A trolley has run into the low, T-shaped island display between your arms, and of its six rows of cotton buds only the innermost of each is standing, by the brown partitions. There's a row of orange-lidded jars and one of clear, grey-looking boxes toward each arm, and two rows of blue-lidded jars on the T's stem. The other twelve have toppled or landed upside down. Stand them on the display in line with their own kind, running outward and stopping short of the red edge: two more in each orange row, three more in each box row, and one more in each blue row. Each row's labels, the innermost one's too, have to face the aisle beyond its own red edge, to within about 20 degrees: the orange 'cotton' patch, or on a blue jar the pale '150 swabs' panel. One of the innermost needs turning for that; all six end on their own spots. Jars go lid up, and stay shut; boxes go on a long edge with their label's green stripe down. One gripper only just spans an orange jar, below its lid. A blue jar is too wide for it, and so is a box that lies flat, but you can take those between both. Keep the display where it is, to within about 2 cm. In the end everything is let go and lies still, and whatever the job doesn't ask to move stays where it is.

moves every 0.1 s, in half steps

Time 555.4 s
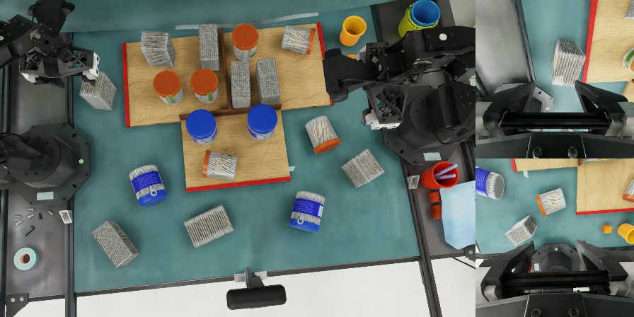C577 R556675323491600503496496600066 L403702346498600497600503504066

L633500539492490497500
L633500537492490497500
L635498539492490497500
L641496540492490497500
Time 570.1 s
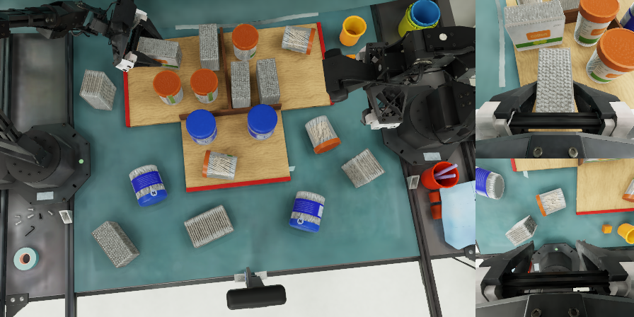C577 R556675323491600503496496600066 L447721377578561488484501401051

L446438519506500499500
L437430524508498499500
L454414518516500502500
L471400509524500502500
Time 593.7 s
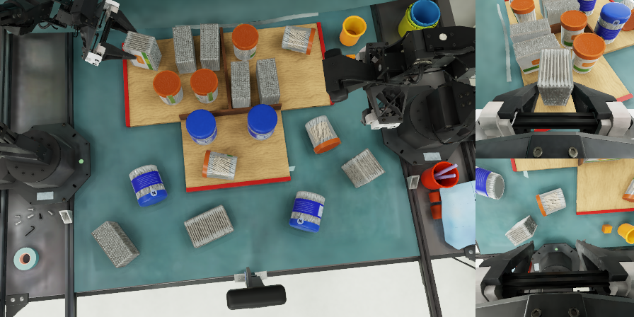C577 R556675323491600503496496600066 L436708375582555483476507403045

L517438510549532535490
L521444510550534539490
L521448512552534539490
L521450514554536540490
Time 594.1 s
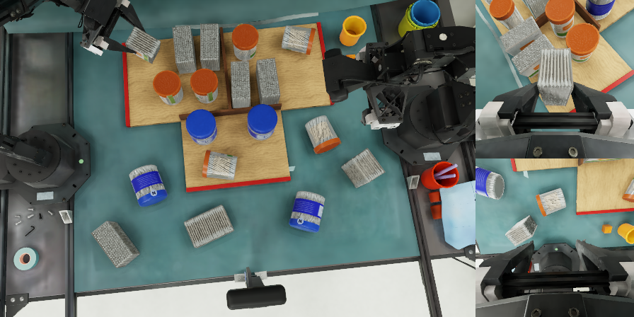C577 R556675323491600503496496600066 L439700374562577486451524416045

L521454512554536540490
L521456512554534542490
L523458512554534540490
L523460512554536540490
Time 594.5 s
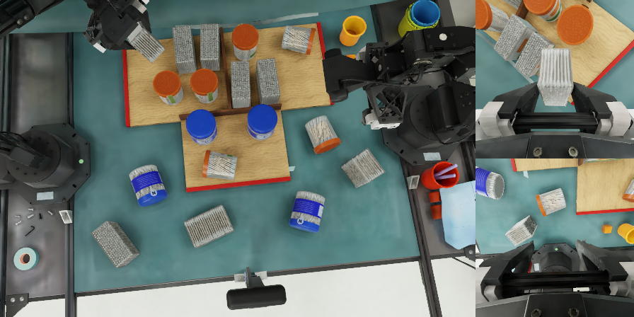C577 R556675323491600503496496600066 L443695373537593500426529439045

L523466512554536540490
L523466514554536540490
L521480510552536541490
L517492508552536543490
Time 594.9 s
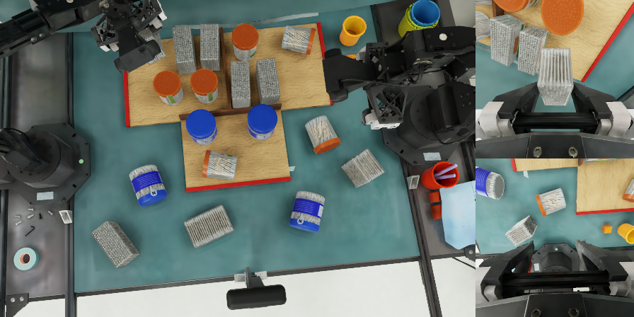C577 R556675323491600503496496600066 L446693372513596523408521466045

L517498508552536543490
L515504508552538543490
L511538507539530534490
L507566511528520523490
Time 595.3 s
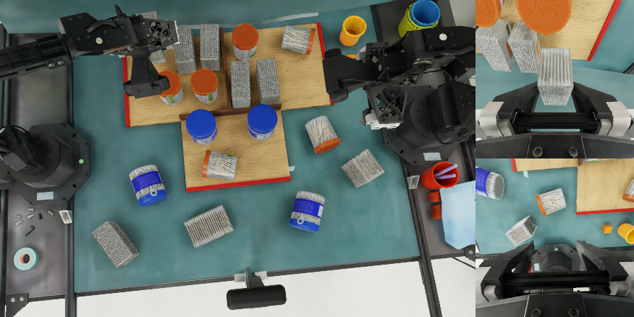C577 R556675323491600503496496600066 L449697371500588547401505489045

L501588510515510514490
L501594510507504507490
L503578508
L503564508
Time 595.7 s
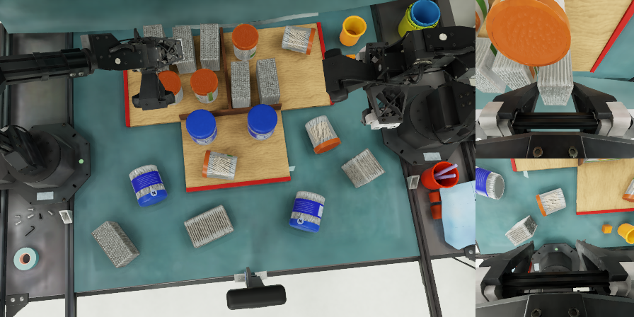C577 R556675323491600503496496600066 L448711372497586551400502491045

L503546506
L503536506
L503520506
L503510506
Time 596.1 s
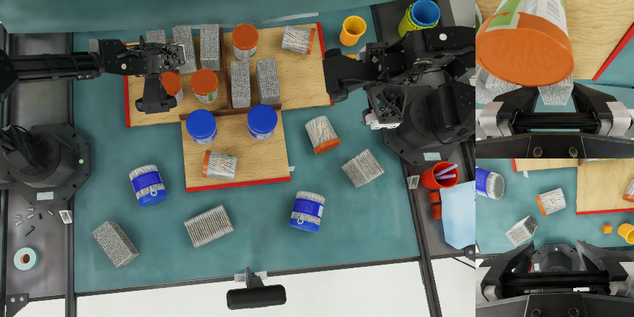C577 R556675323491600503496496600066 L448717372497586551400502492045

L502506504
L502504504
L502504504
L502504504
L502504504
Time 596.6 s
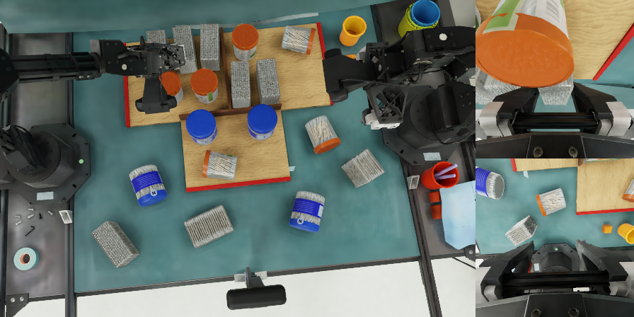C577 R556675323491600503496496600066 L448717372497586551400501492045

L500504504
hold
hold
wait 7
L502502500498500500514
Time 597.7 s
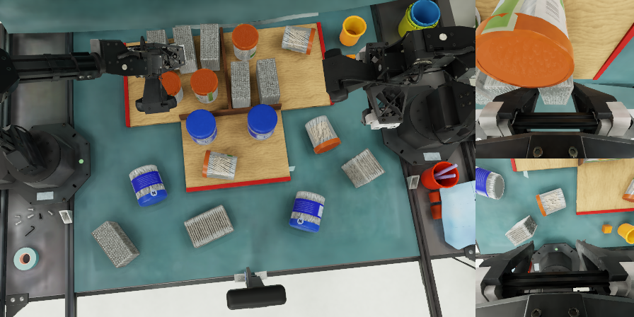C577 R556675323491600503496496600066 L448717372497586551400501493046

L502502500498500500506
hold
L504496504
L502496504
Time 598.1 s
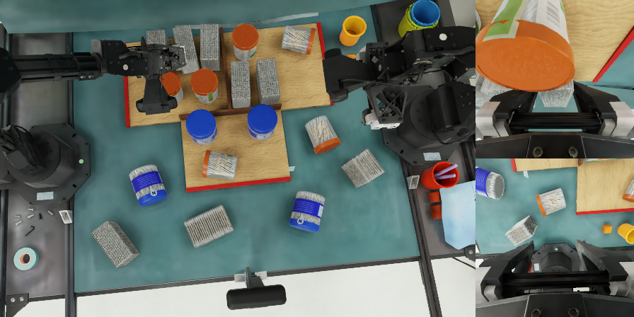C577 R556675323491600503496496600066 L449718372497586550400501492051

L500496504
L500496504
L505466492502500496500
L514438479505500494500
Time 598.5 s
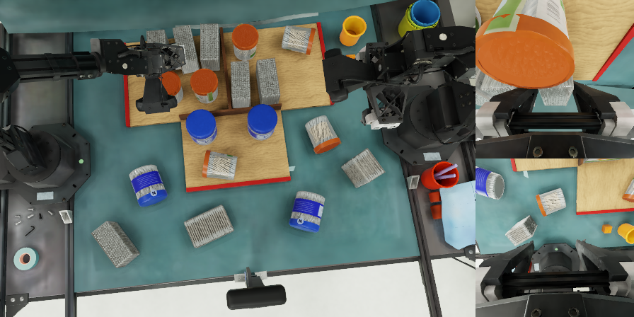C577 R556675323491600503496496600066 L448716372497586551400501492051

L516416463505500492500
L513412449503502492500
L495430409497506490500
L480448373491510485500
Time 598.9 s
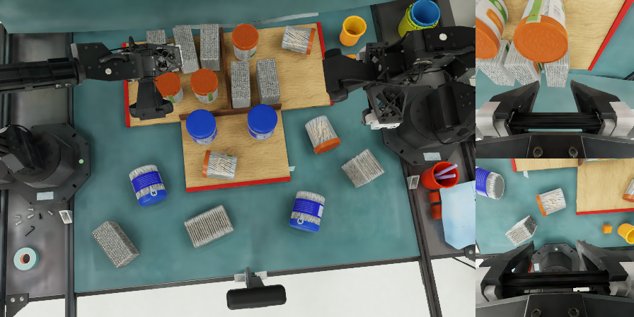C577 R556675323491600503496496600066 L449702361502586551400506493051

L469474346487520487516
L462490337485524488516
L460500337485532490509
L458506339483536492500
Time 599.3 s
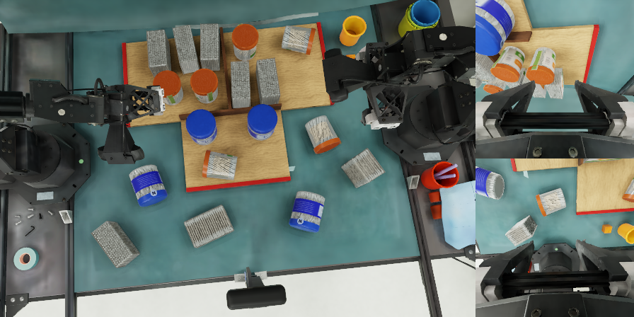C577 R556675323491600503496496600066 L444698333517589542402515508066

L457510341482542496500
L455510341482546498500
L455512341483550504500
L451514340483552508500
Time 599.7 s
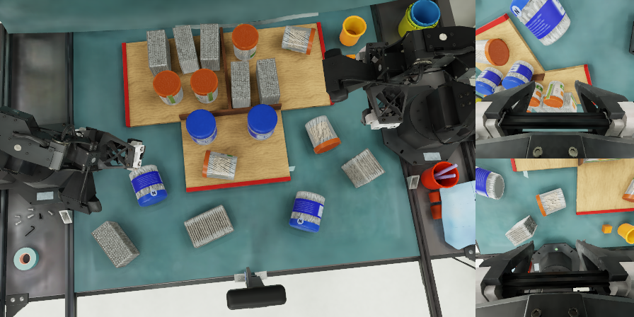C577 R556675323491600503496496600066 L438698304529592525408520535066

L451514342486550515500
L451516344490548519500
L453514345496542524500
L457510345498538524500
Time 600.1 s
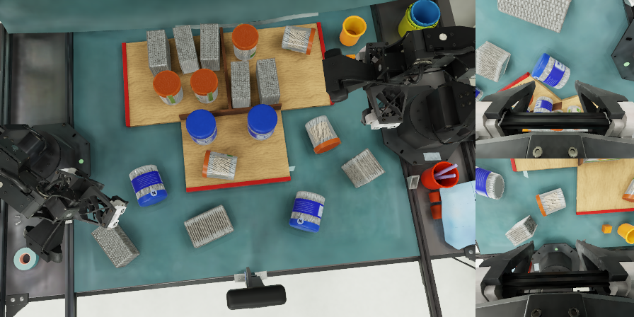C577 R556675323491600503496496600066 L430700275525596511420513559066

L459510361500526524500
L464510376502518520500
L473508407502508518500
L479506430501502514500
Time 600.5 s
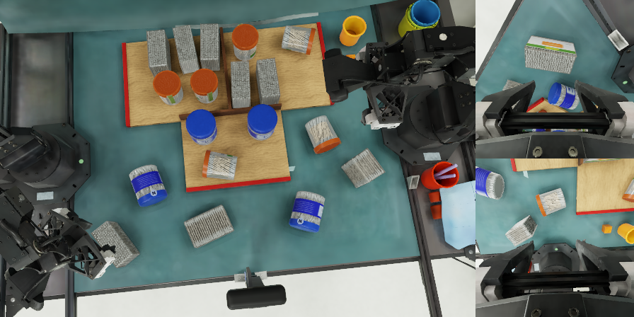C577 R556675323491600503496496600066 L425702255515598509426505567066

L488506461501498510500
L492504483
L495504491
L496502496
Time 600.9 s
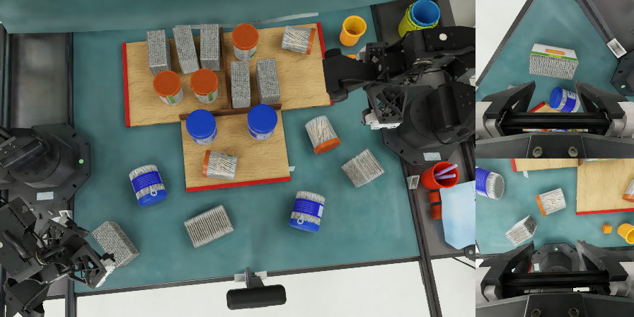C577 R556675323491600503496496600066 L424702252512599510425502566066

L496502496
L494502495
L496502496
hold
hold
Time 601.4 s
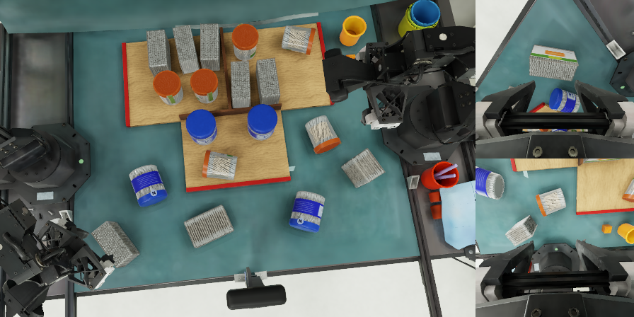C577 R556675323491600503496496600066 L424702252511599510425502566066

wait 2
L498498504492484499500
L495496508486470499500
L490490519476448500500
L485488531468432501500
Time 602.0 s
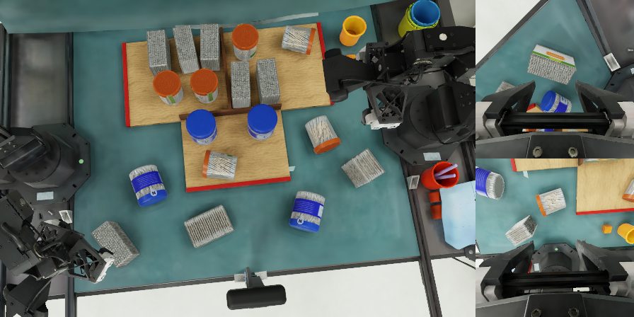C577 R556675323491600503496496600066 L422701253510599503412508547066

L484488537464420500500
L482488538462418500500
L480492538462416502500
L480494538462416502500
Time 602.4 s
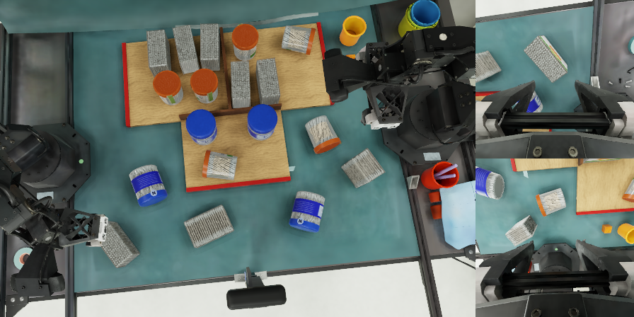C577 R556675323491600503496496600066 L419698260513598485401513494066

L482500536462418502500
L487502533462418500500
L494518523468428501500
L499528514474440499500
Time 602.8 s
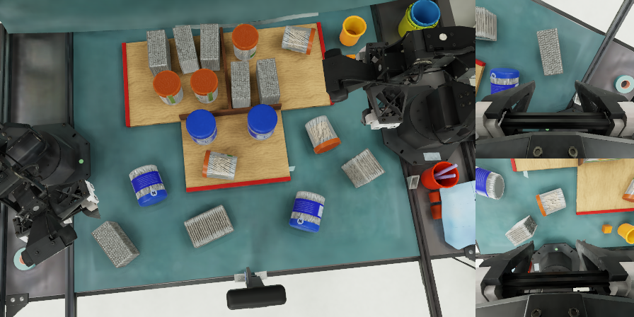C577 R556675323491600503496496600066 L417699266524593473416505446066

L506542503486466501500
L511548495494488499500
L509536495
L504524500
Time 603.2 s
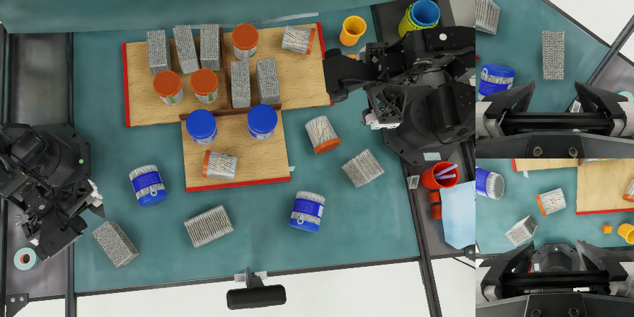C577 R556675323491600503496496600066 L418704265527591470422503437066

L500514504
L500510504
L500508504
L500510504
L500508502
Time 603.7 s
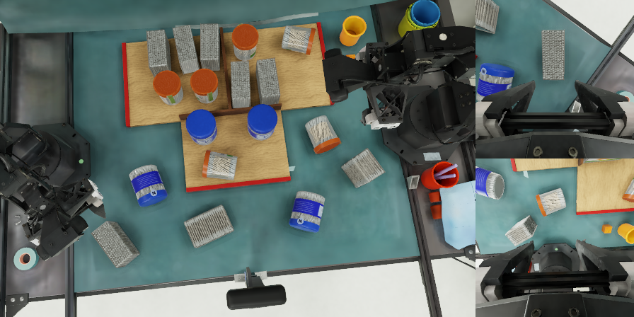C577 R556675323491600503496496600066 L418705266527592470422503437066

L502504502
L500504502
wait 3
L509528495
L517556488504500500500
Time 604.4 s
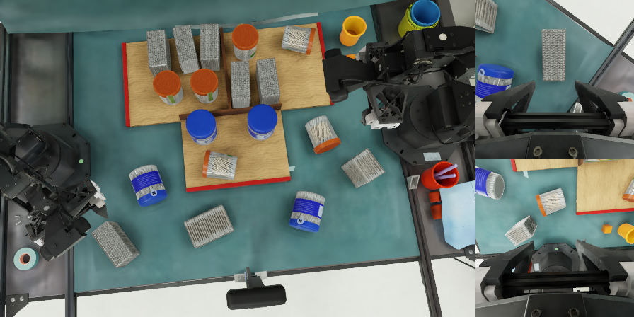C577 R556675323491600503496496600066 L418708265527592471422503437066

L520570482
L518568480
L514552483
L509538487
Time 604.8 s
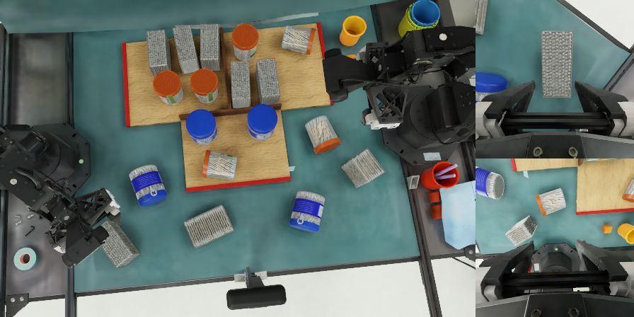C577 R556675323491600503496496600066 L422719263527592473423504437066

L503520490
L501504494
L498500496498500500460
L498498496498500500460
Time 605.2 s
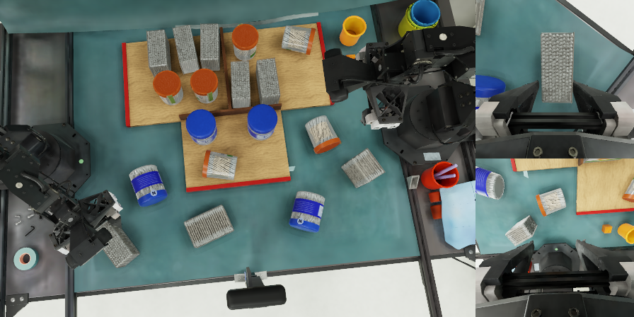C577 R556675323491600503496496600066 L423721262527592472423504437049

L498498496498500500471
L496498498498502500479
L498498498498500500479
L498498500500500500479
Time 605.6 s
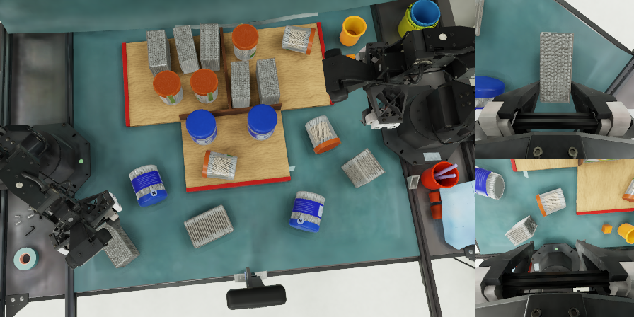C577 R556675323491600503496496600066 L422721262527592472423503437046

hold
hold
hold
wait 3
L504470496498502498490
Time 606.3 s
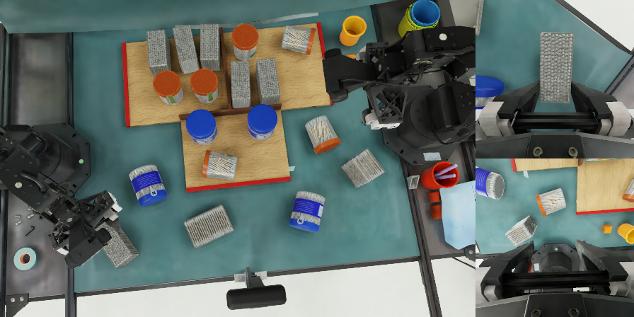C577 R556675323491600503496496600066 L422720262526592472423503437046

L507440491496502496490
L519428486520514496490
L530432485544528498490
L538444482562540498490
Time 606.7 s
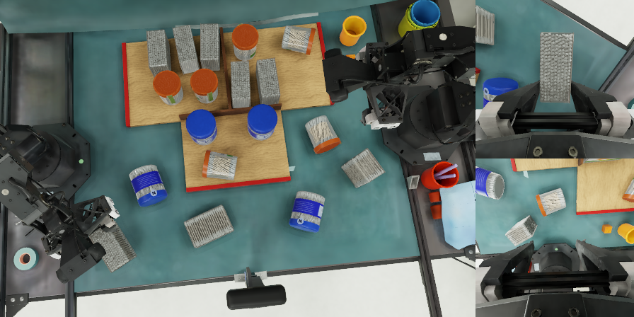C577 R556675323491600503496496600066 L425710260524596485416513447046

L546454480567542497490
L550462479569542497490
L551464477569544497490
L551472477569542497490
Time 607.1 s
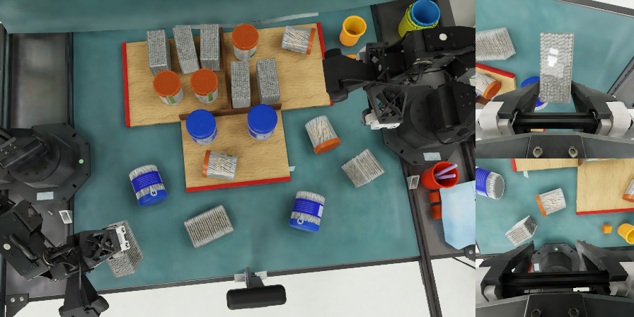C577 R556675323491600503496496600066 L433704257525595519406529481046

L551474475569542497490
L551480475569542497490
L549482475567542497490
L549488473567542497490
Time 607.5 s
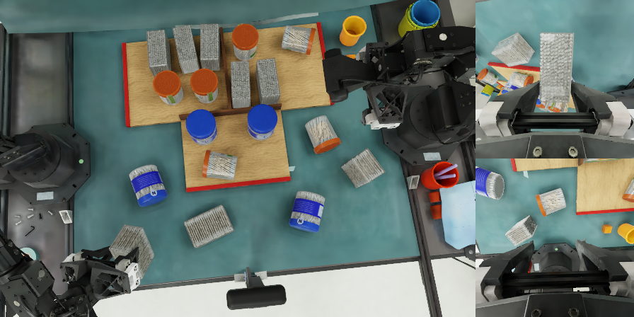C577 R556675323491600503496496600066 L441702251535580549406529519046

L549490473567542495490
L545498474569542495490
L543502474569542495490
L535510475561538494490
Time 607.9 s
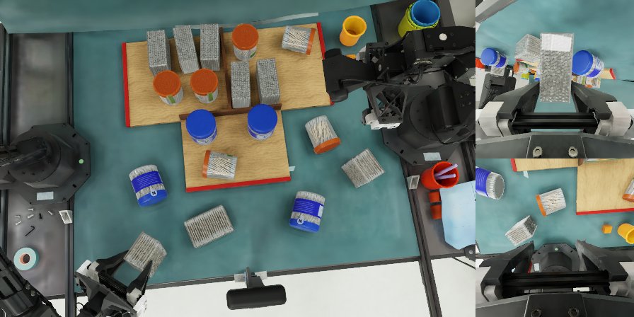C577 R556675323491600503496496600066 L447704246551556566416513553046

L528516479555534493490
L517528488539524496490
L510536497524514496490
L506530503512506497490
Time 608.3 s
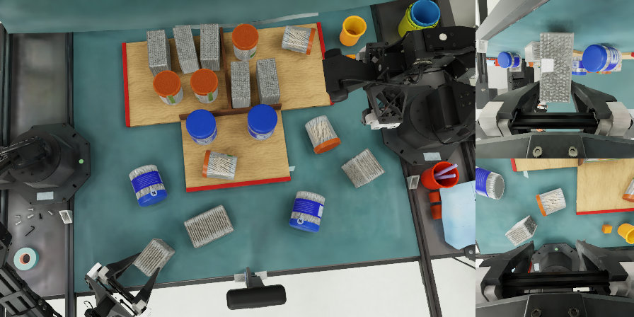C577 R556675323491600503496496600066 L450711244560540569424501565046

L504524504506502497490
L502510502
hold
L502498504
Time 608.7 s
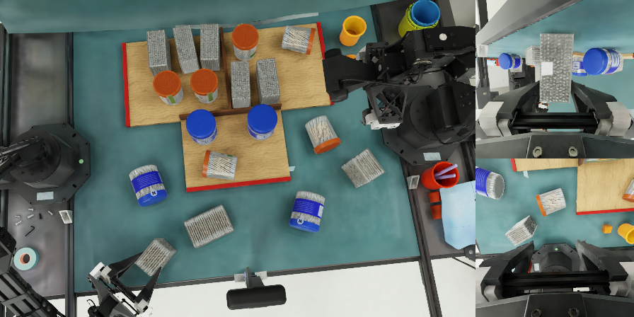C577 R556675323491600503496496600066 L450713244561538569425501566046

L502498504
L502500504
hold
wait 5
L500500500500500502514
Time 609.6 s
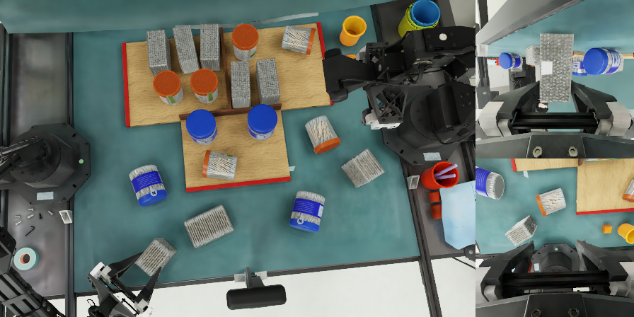C577 R556675323491600503496496600066 L450713244561538569425501566046

L500498500500500500506
hold
hold
L502496500
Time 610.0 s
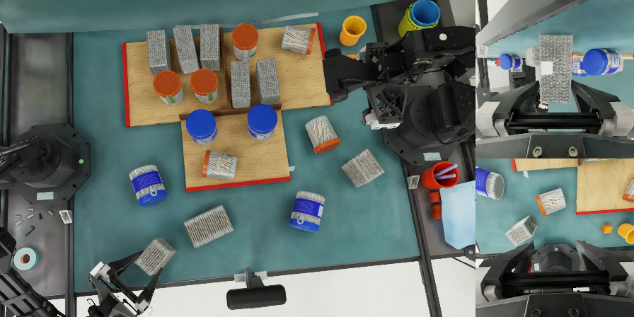C577 R556675323491600503496496600066 L450714244561538569425501566051

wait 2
L486488481
L472478461498500500500
L456462439489502505500
L445448424483504508500
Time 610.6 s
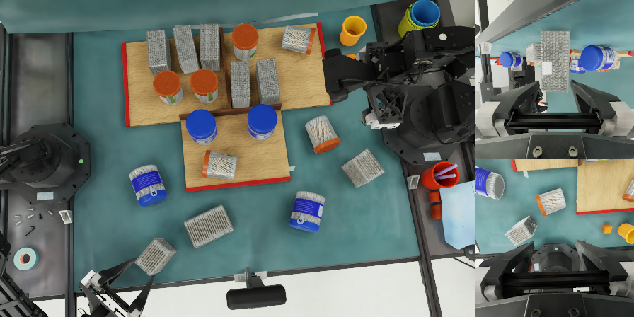C577 R556675323491600503496496600066 L445710238560540569425500566051

L466444456461504526500
L491438491439502544500
L522446522426498555515
L540458542424496557515
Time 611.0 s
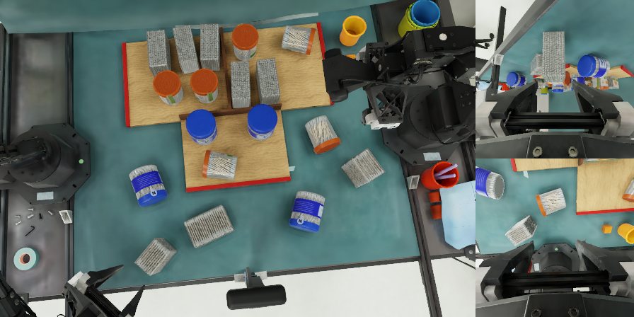C577 R556675323491600503496496600066 L443702237545574550426499567061

L547470551424496555509
L549474549424498555500
L550480547422498555500
L551484549422494555500
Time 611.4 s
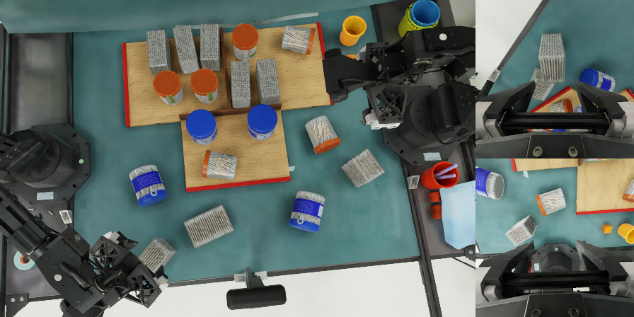C577 R556675323491600503496496600066 L452700248511599513426499568066

L554488547422492555500
L552490545424494555500
L554494540422494555500
L555502538424494557500
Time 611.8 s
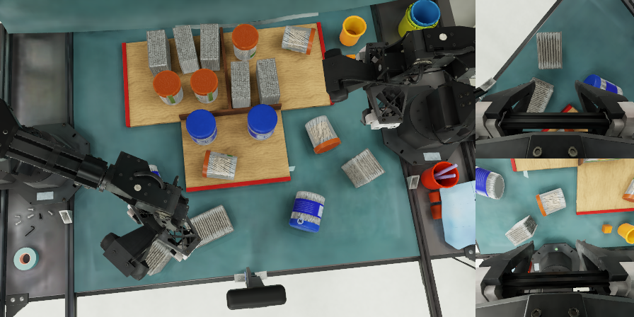C577 R556675323491600503496496600066 L459701259475592470425501566066

L551510533424494557500
L545516529426494557500
L525524509435496548500
L511530491446498539500
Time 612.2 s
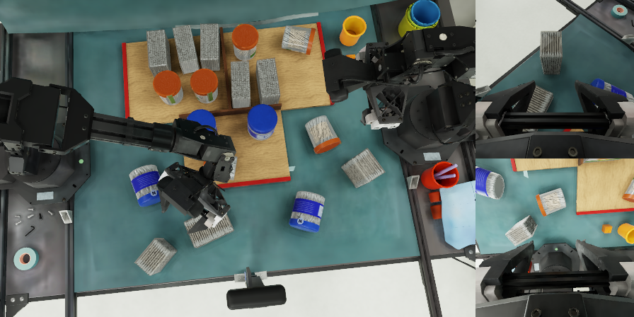C577 R556675323491600503496496600066 L464706264449560438423500564066

L497526472466498523500
L488520461483498508500
L491508469492498501500
L496502478
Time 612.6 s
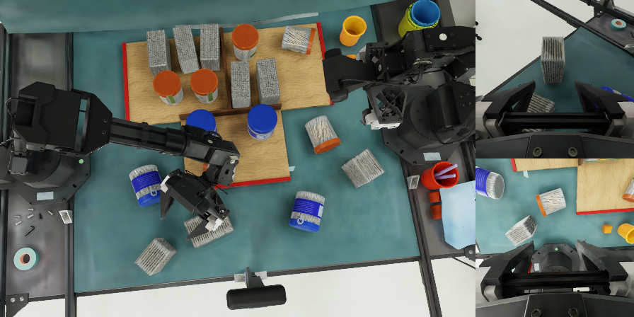C577 R556675323491600503496496600066 L462709261445550433423501564066

L501496486
L503496490
L503498490
L503496492
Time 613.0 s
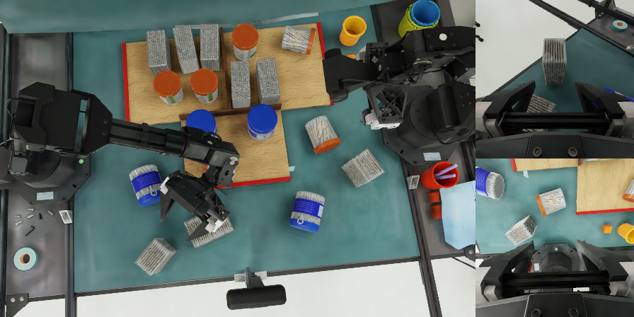C577 R556675323491600503496496600066 L463709260446549432422502563066

L500498496
hold
hold
hold
L482510478500500498500
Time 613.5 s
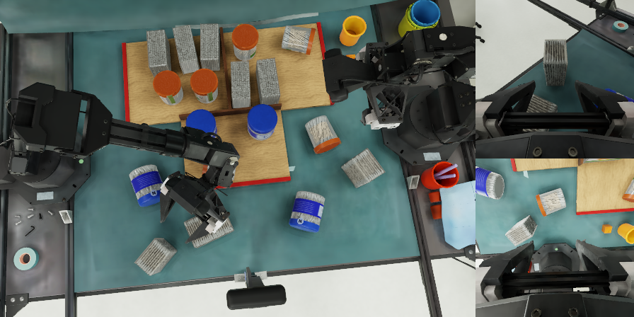C577 R556675323491600503496496600066 L462709259446549431422502563066

L464520460
L455524449500500496500
L457524448
L470516461
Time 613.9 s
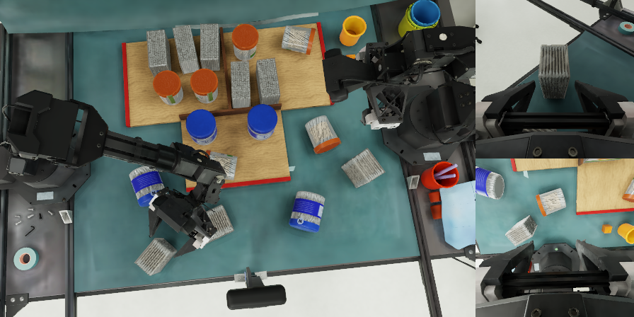C577 R556675323491600503496496600066 L455716251446549432422502563066

L477514472498498498500
L489504485
L496500496
L502498500500498498460
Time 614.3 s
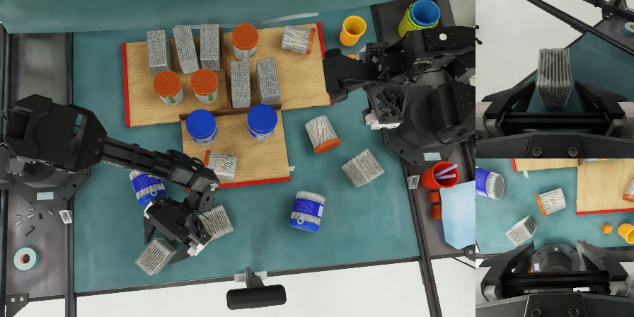C577 R556675323491600503496496600066 L452718248446549431422503563059

L502496502500500498460
L502494502500500500472
L502494502500500500480
L502494502500500498479
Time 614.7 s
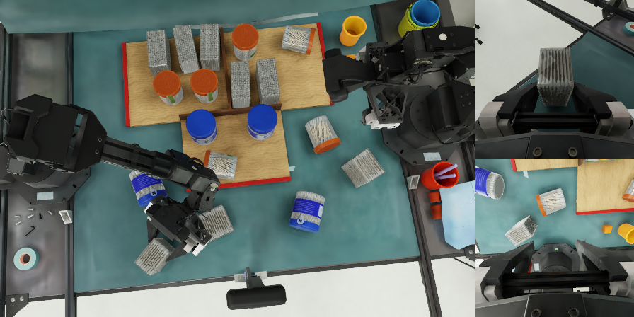C577 R556675323491600503496496600066 L452718248446549431422503562045

L502496502500500500479
L502494502
L502496502
L502496500
hold
L506470501501500494490
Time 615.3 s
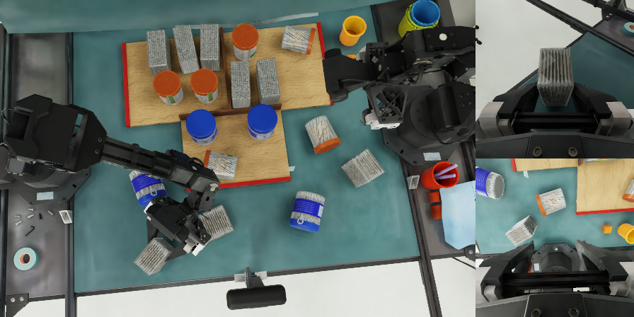C577 R556675323491600503496496600066 L452717248446549431422502563045

L510442499501500492490
L500410520511500475490
L488394541520498460490
L478398576529490449490
